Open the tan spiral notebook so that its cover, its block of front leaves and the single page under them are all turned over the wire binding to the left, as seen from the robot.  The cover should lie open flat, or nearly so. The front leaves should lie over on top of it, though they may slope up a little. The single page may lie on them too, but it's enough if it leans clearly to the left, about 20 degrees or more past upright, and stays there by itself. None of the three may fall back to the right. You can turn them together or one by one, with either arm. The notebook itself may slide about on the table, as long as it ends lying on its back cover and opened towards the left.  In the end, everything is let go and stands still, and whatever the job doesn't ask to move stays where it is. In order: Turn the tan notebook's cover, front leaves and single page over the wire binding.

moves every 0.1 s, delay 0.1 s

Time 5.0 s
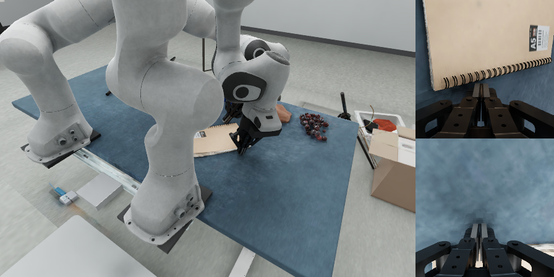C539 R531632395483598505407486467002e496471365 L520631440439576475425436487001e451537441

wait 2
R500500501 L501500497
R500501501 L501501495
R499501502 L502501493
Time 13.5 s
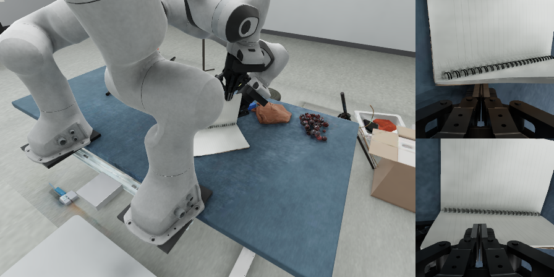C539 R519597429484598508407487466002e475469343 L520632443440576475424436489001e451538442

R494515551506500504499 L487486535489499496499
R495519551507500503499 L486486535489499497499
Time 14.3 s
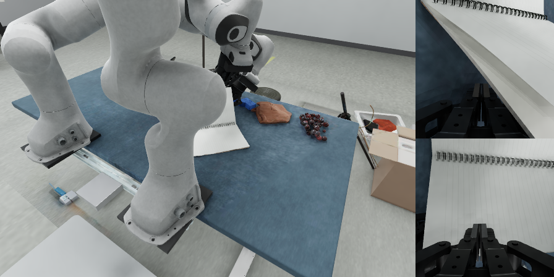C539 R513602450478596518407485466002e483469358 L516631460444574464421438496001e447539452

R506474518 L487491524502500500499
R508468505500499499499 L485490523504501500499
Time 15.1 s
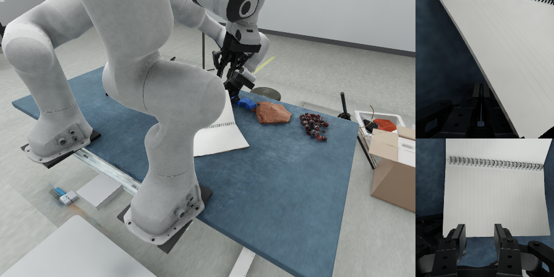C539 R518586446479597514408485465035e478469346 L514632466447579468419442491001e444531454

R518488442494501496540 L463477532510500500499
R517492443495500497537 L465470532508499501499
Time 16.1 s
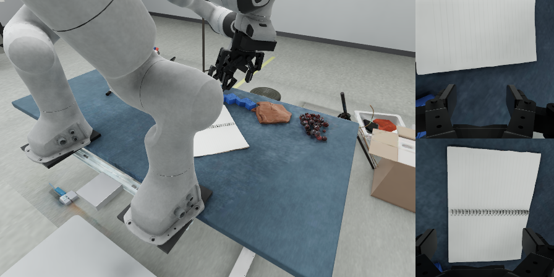C539 R524580422483598506406486468085e467472330 L508618478450583476417446484054e438516456

R506502495 L479487509501501503526
R506501495 L480487510501501503517
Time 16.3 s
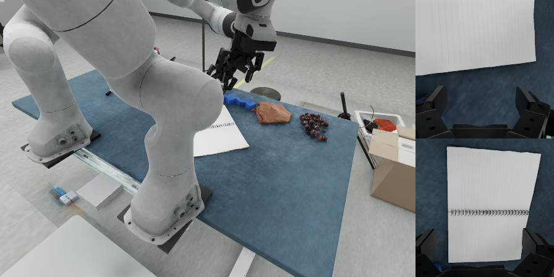C539 R524581422483598506406486468085e467472330 L508619477450583476418446484073e438516456

R506501495 L481486510501501502508
R506501495 L481486510
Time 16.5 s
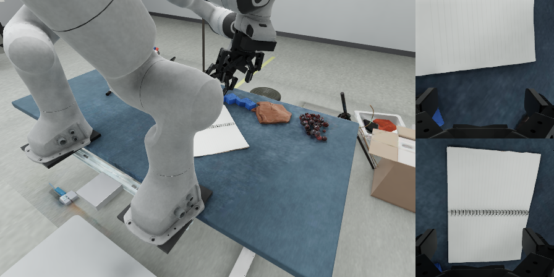C539 R523581422483598506406486468085e467472330 L508619477450583476418446484085e438516456

R506501495 L481486510
R506501495 L481486510
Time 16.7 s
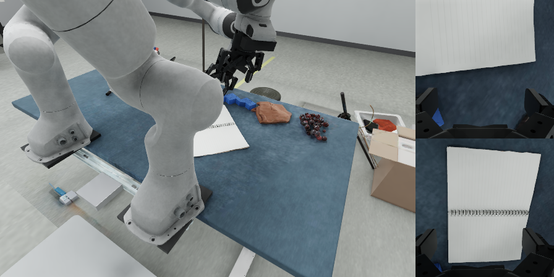C539 R524581422483598506406486468085e467472330 L508619477450583476418446484085e438516456

R505501496 L481486510
R503501497 L482486511
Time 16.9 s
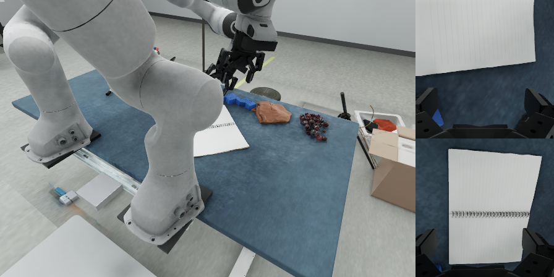C539 R524581421484599505407486467085e467472330 L507619477450583476418445484085e438516456

R502501499 L483487510
L486489506
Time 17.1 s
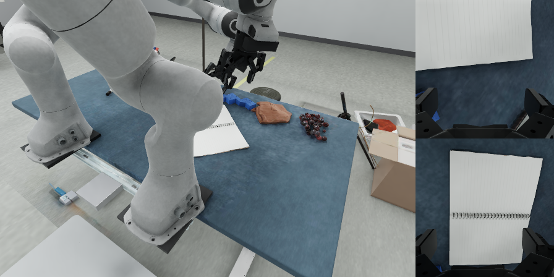C539 R525581420484599505407486467085e467472330 L506617479450583476418445483085e437515456

L489493502
L491496500
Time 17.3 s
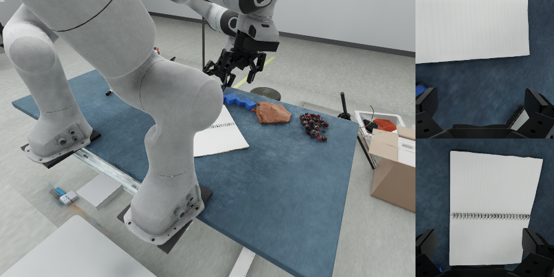C539 R525581420484599505407486466085e467472330 L505616480450583476418446483085e436513456

L492497500
L492497500
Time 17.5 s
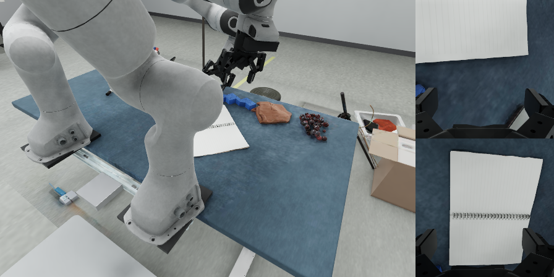C539 R525581420484599505407486466085e467472330 L505616480450583476418445483085e436513456

L493497501
L493497501
L493497501
L493497501
L493497501
L493497501
L493496501
L494496501
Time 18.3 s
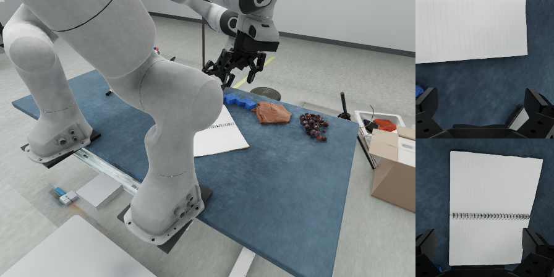C539 R525581420484599505407486466085e467472330 L504616480449583476418445484085e436513456

L495497501
L496498501
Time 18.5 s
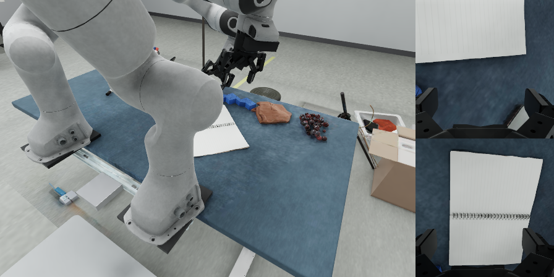C539 R525581420484599505407486466085e467472330 L504616480449583477418445484085e436513456

L497498501
L497499501
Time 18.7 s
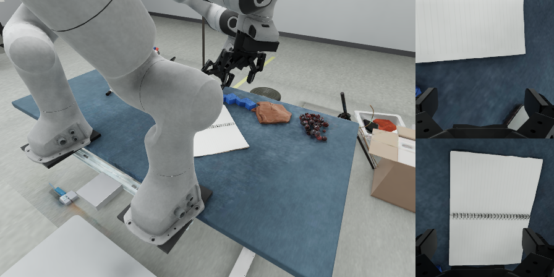C539 R525581420484599505407486466085e467472330 L504616480449583477418445484085e436512456

L497499501
L497499501
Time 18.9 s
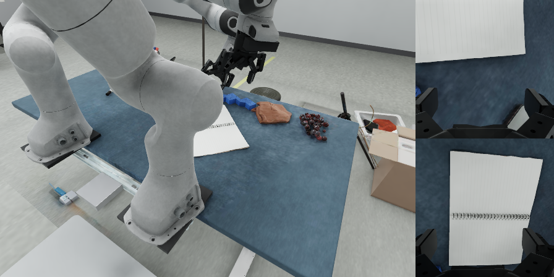C539 R525581420484599505407486466085e467472330 L504616480449583477418445484085e436512456

L497498501
L497498501
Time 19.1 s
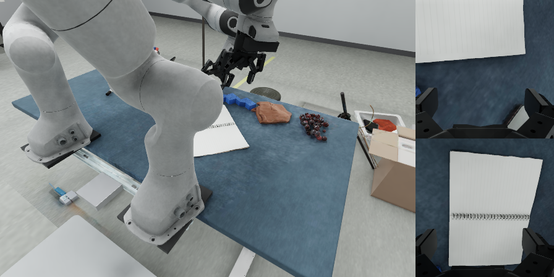C539 R525581420483599505407486466085e467472330 L504616480449583477418445484085e436512456

L497498501
L498498501
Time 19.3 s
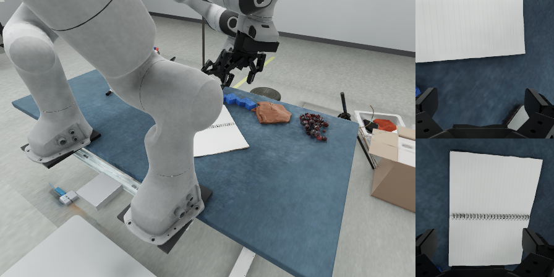C539 R525581420483599505407486466085e467472330 L504616480449583477418445484085e435512456

L498499501
hold
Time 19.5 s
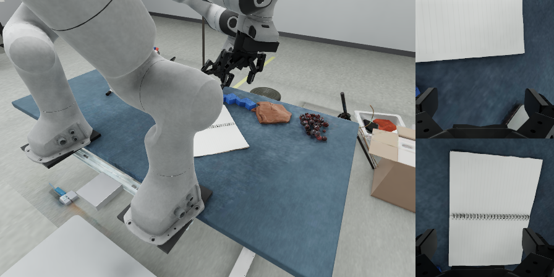C539 R525581420483599505407486466085e467472330 L503615480449583477418445484085e435512456

hold
hold
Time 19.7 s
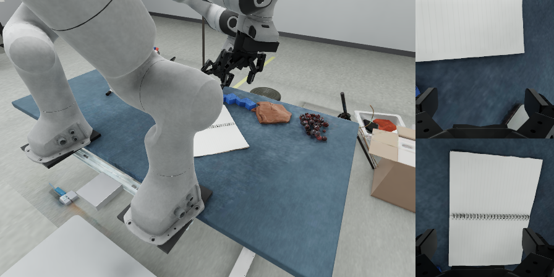C539 R525581420483599505407486466085e467472330 L503615480449583477418445484085e435512456

done
